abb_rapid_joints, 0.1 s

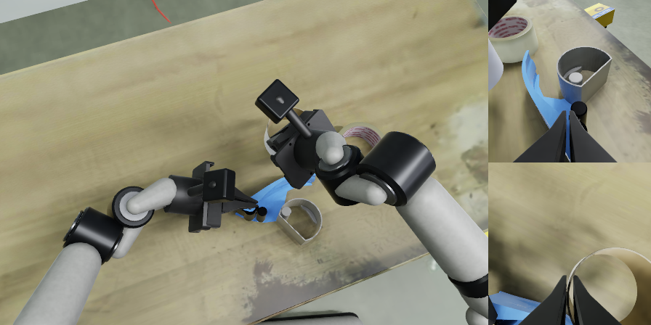R joints -15 6 -36 -110 15 75 -3, 488 80 108, 43 43 -79, 70 -71 -1, 6. L joints -21 53 -41 -84 27 -26 -68, 403 123 64, -7 -91 -40, -99 10 -4, 3. Camera 252 166 726, 32 -5 -95, -7 -100 4
T_ROB_R: MoveAbsJ [-14.7,6.2,-35.9,-110.2,15.0,75.2,-2.8], vmax, fine, tool0;
T_ROB_R: g_MoveTo 5.6;
T_ROB_L: MoveAbsJ [-20.5,53.2,-40.8,-84.3,27.4,-26.2,-67.6], vmax, fine, tool0;
T_ROB_L: g_MoveTo 2.7;

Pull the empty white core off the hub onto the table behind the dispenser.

T_ROB_R: MoveAbsJ [-17.2,3.5,-36.6,-103.5,13.5,71.1,-4.7], vmax, fine, tool0;
T_ROB_R: g_MoveTo 0.0;
T_ROB_L: MoveAbsJ [-20.1,53.4,-41.3,-83.9,26.9,-25.6,-67.6], vmax, fine, tool0;
T_ROB_L: g_MoveTo 2.6;
